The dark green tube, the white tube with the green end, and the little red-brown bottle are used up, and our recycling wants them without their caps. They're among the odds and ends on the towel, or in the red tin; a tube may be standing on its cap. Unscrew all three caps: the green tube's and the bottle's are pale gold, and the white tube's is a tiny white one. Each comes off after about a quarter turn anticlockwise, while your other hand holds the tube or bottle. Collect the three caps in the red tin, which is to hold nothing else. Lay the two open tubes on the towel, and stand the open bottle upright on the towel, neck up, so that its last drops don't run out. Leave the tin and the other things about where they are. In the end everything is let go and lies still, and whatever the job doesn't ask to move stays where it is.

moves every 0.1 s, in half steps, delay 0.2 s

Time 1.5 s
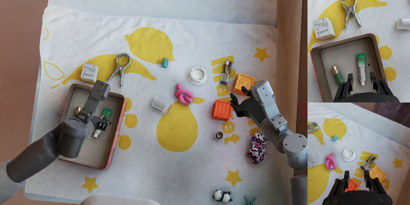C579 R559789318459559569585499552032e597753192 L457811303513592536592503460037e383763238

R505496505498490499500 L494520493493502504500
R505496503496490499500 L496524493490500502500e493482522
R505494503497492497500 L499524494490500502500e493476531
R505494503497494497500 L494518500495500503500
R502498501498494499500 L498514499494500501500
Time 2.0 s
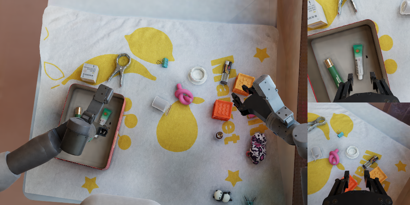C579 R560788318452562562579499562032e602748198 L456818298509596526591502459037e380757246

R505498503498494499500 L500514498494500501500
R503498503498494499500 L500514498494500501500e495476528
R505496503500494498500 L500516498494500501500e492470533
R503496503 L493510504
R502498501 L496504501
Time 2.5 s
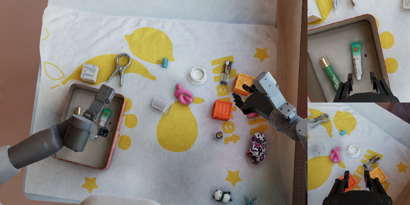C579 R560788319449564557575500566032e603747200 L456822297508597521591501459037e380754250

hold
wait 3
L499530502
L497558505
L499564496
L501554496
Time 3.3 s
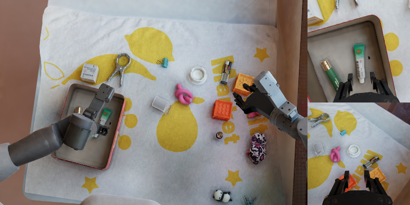C579 R560788319449564557575500567032e604746201 L455826299508597522591502459037e380752251

L501532498498500500492e506500509
L501516496498500500492e500494510
L500504502500500500466
L498502500500500500471
L498498500500500500481
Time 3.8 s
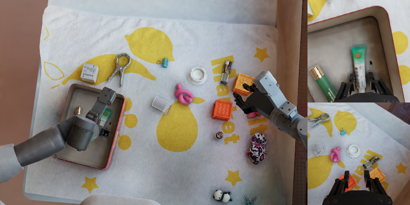C579 R560788319449564557575500567032e604746201 L455835298508598521591501459025e381754251

L498498500498500500482
R483502496497506511500 L502476500500496498482
R463506493494512524500 L502454501501494496490
R448510488493514531500 L514438505504484484490e477470500
R447510485494516533500 L520436505507474478490e471468493
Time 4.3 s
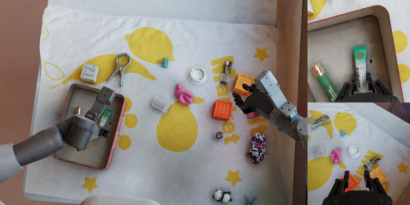C579 R558788318448562558577504564032e602748200 L455832298509598520592500460020e380753251

R446510481494514534500 L528442505506472476490
R447512476494514534500 L540450502504474476490
R449514476494516534500 L546460501504474474490
R448516472492514535500 L550464502504472474490
R447516470492514535500 L550472504504472474490
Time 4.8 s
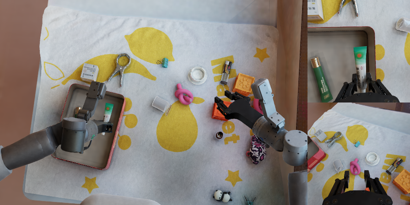C579 R546790315440549563580530553032e593758193 L463818299522594528597482482020e376749250

R450516471494514534500 L555474505504474474490
R449516469495514536500 L553480505503474472490
R450518467493512537500 L553480507503474472490e513520495
R448520466492512535500 L549484506501474473490e515522494
R448522466492512535500 L551486506501476473490
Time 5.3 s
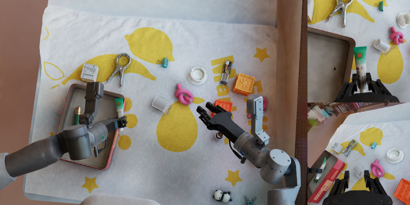C579 R532794307435532569571558540032e577766181 L476811302536584540591458507020e379754246

R448522466491512537500 L549488506501474473490
R450522465491510537500 L548490509501474473490
R450524465493510537500 L545492507501474473490
R450526467492510535500 L541494506502474475490
R468518479493506522500 L525498500500484485490
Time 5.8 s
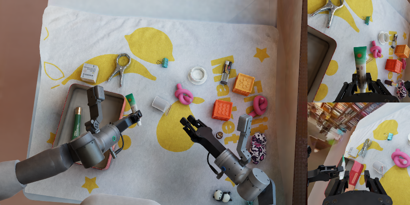C579 R521798299434517573555578531032e565769173 L487807305544574551576439524020e383760244

R472514486495504520500 L522500499499486486490
R470510489495504522500 L523498502500484484490
R466516486493504522500 L527498499500486484490
R480508493495502514500 L516502498500492490490
R482506501497502511500 L514502497498492492490
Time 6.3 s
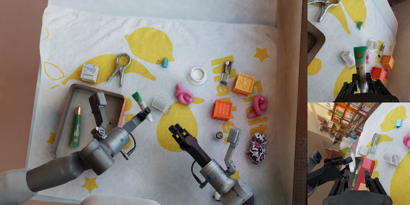C579 R513802295435507576539589524032e557770169 L494805307546566559560428534020e388766240

R483502506497502511500 L511502495500492494490
R482502509497502513500 L515502492500492492490
R484500510499502511500 L513504493498494492490
R484500508499502511500 L511502493499494494490
R486500510499502511500 L511500495500494494490
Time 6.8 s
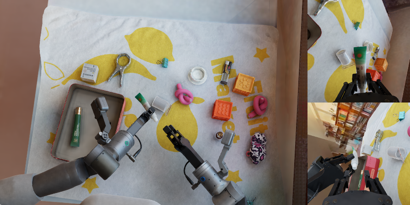C579 R509804295436504576530593521032e553771170 L497805307546562563552423537020e391769237

R486500510498502509500 L511502493500494494490
R491498506 L505504495
R495498503 L503504495
hold
hold
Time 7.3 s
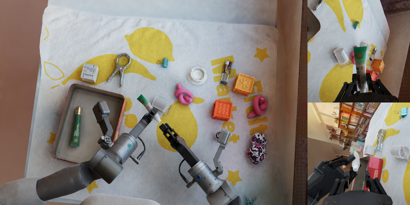C579 R506804296436501577525595519032e550772171 L499805306546560566547421539019e393771235

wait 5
R494498508
R487498514500504500500
R484498517
R484500512
R490500511502502501500e511504510
R492500508500502502491e515502509
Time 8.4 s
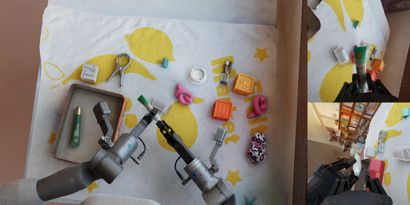C579 R504803299438501578524595519032e548773172 L499805306546560565547421539019e393771235

R493504504500498498491
R497500503500498498472
R500502500500500498477
R500498498502500500488
R500498498502500500489
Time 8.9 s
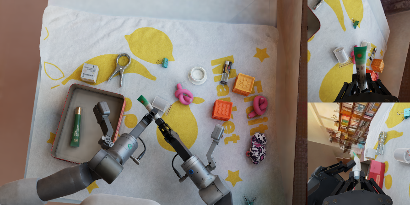C579 R502804301439500579524595518013e550773174 L499805306546560565547421539020e393771235

R500498498528500464489
R500498498556500428490
R500498498565498416490
R498498499567498415490
R498498500568498417490 L499500502
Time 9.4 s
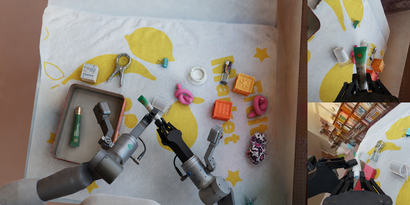C579 R502804300439501579554573541013e553773174 L499805306546560565547421539019e393771235

R498498500566498417490
R500498498565500416490 L497500505
R500496498567500415490 L496500507
R498496499538498453490 L495498505
R498494500510498491490 L497498505
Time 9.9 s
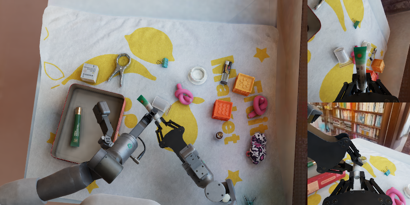C579 R502804300439501579578481560013e559773176 L498805306546560565547421540019e393771235

R500496500
hold
hold
hold
hold
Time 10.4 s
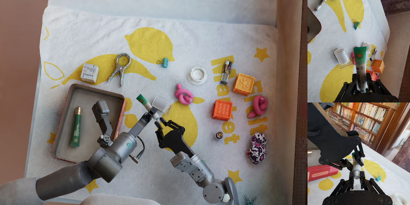C579 R502804300439500579574466558013e559773176 L498805307546560565547421540019e392771235

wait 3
R501498496 L499500502
R504498493 L494500508
R508500490 L490500511
R509500487 L489500513
R493510489487494491490 L482498525498506509490
R473512492477488481490 L471498540494510516490
R462506495474486480490 L459498560496514524490
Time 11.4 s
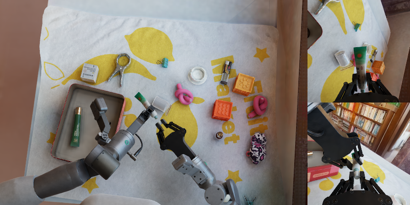C579 R502803298437501578573466559013e561772175 L496806308546562564549422540019e391770236

R457504494476484479490 L456502565494518526490
R474500496486490487490 L469498549498510517490
R475498498486490487490 L469500551500508516490
R466510494479488483490 L465514550495514522490
R468500498486490487490 L466508552497510519490
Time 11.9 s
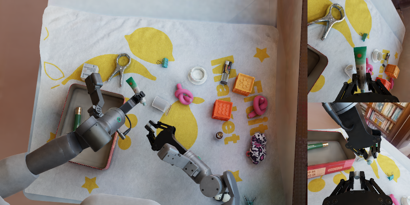C579 R493806296431528567559469574013e564772178 L488808320541574553568436536019e390764248

R467502498488492486490 L466508554496510517490
R462510495483490484490 L465514556494514518490
R458502496484490485490 L461514559497512519490
R458504496484490485490 L463514559497512519490
R453508495484490485490 L465518556494514518490
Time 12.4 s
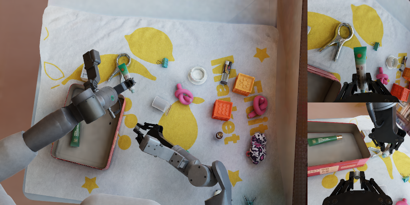C579 R485807295430544556549473583013e564774185 L479812331534582545581450531019e391760256

R450508496486490485490 L460518562494514518490
R469504500492494492490 L475510539497508511490
R468510498489494490490 L477508539497506511490
R461524491484492485490 L472518544494512516490
R446518491484490485490 L459518560495514520490
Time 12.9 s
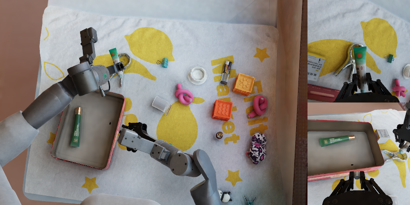C579 R475809293432558544539478590013e561778196 L470816344526589538590463524019e395756265

R447526493483490484490 L460520562495516520490
R444530491483490482490 L460520562495516520490
R451530492485492481490 L464518554495514520490
R453538493483492482490 L465524550495514520490
R455546493483492482490 L470528545495516520490
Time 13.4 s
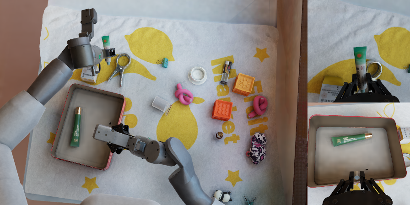C579 R461817290439575527527488595013e554779213 L459823358514595529598482511019e404750276

R462542495485492483490 L472526538496514517490
R474538496488494486490 L484524525497510513490
R486534501491498490490 L491526513498506509490
R492532500494500491490 L498524507498506507490
R494526500496500493490 L498518507500504506490
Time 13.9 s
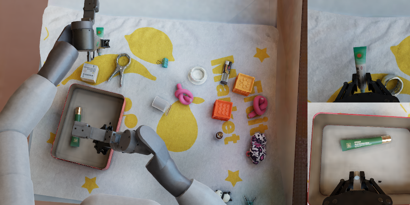C579 R453826288447584514520496598013e546778224 L454829366505597525600494501019e414746282

R494520500497500495490e496494517 L500512506499504504490
R496518501497500497490e499494519 L499512504
R499516502497500495490 L499510504499502504490
R500518502497500495490 L499510504
R496514501497500497490 L503510503501504504490
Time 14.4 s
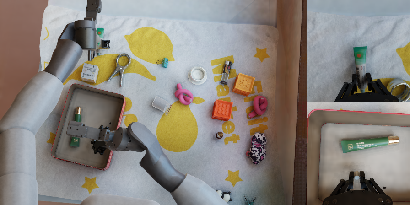C579 R451831288451586511519498598013e544777228 L452833367502597523600498498019e420744284

R498512500 L499508502
R498506500498500499515 L502504501500502502519e504490507
R500504500498502499515 L502500501500502500519e501488506
R500502500498502500513 L499498504500502502516
hold
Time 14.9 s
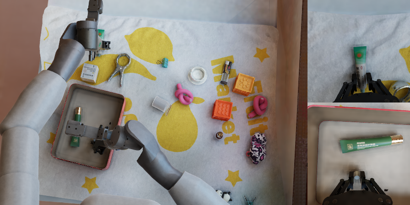C579 R450833288452587509518499598019e543777230 L453835367501597522600500497027e422744285

hold
R502504500 L504500499
R502504500
hold
hold
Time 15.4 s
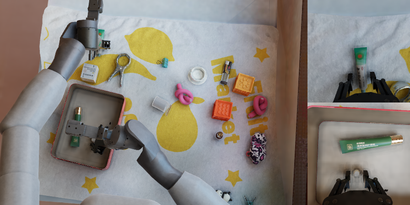C579 R450833288452587509519500598027e543777230 L452835367501597523600500496037e422743285

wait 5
R508480498 L497468486
R517462496 L495434470
R532446498 L487424448
R543442499 L486430427
R540452504503500503500 L483452424502504501500
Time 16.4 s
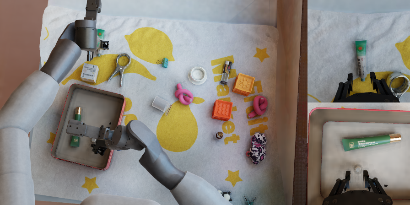C579 R452829287452587508519501598027e545776230 L452827363500597522600501497037e413743283

R534464506500500510500 L484470430505506503500
R532470504499500513500 L486480427505506503500
R523482500498500509500 L488488453e456484480
R521484501497502511510e531496492 L488492453506502500500e453480477
R526480504496502516510e536496489 L483490442511502503500
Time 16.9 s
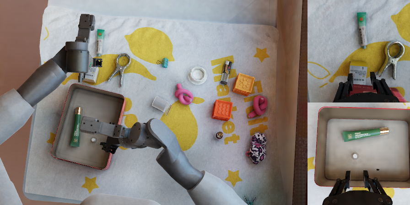C579 R460819287447584508519503598027e555776229 L448817346499597525600502494037e394743274

R538480511498502515506 L479494425513504503500
R526484506497502511500 L488500443508504500500
R527486508494502510500 L486504444508504500500
R528480512491502513500 L484504436513502501500
R535480518491504513500 L482508420515502500500e450478451
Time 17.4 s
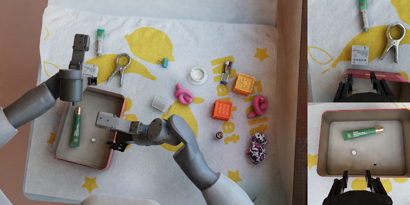C579 R466814288437577506520509598036e561775226 L445815333499594534600503493037e382740266

R526488514494502510500e531488507 L489506441508502500500e465478468
R523494519493502506500e530482519 L487510441502502500500
R528494528490504500500 L484512436504500499500
R529492532490504500500 L481518424
R521492528492504502500 L487514441500502500500
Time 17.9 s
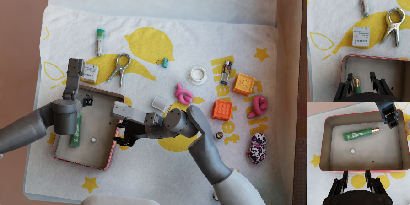C579 R472810291430571501521519596036e566773228 L442815319500590543600504493037e373736257

R513498526494502500500 L489514455
R506500523496502499500e513480534 L488518460
R501500522496502499500e515478533 L490518461
R509506518 L492514469
R506504515497502497500 L494512475
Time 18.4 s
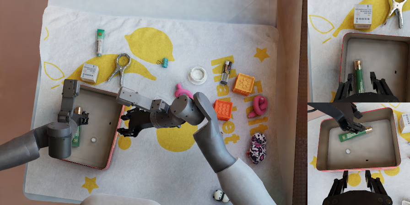C579 R474809298429570498523527594036e567770234 L438819306500590544600503492037e368734250

R502500510 L495510479
R498498509 L495508481
R500500508498500499500e509486520 L494508485
R500500508e510484522 L494508485
R507502513 L494508483
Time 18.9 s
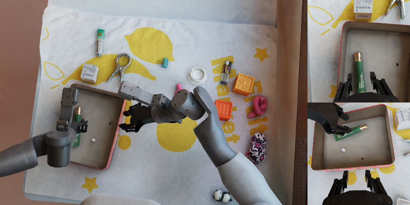C579 R475810300430571497525528593036e568768237 L438821302500590544600503492037e367733248

R504502507 L497506486
L498504492
hold
hold
hold
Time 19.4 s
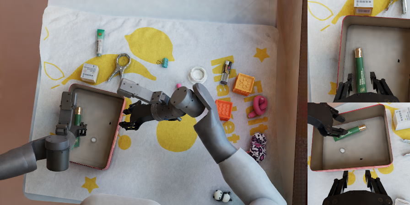C579 R475810302431572497525528593036e569766240 L437823299500590543600503492037e368734248

L499526504500496502500
L500552510500492502500
L502560510
L500552508
L497530505500500500491
Re508490508 L498514500500500500491
Re511490510 L500504500500500500466
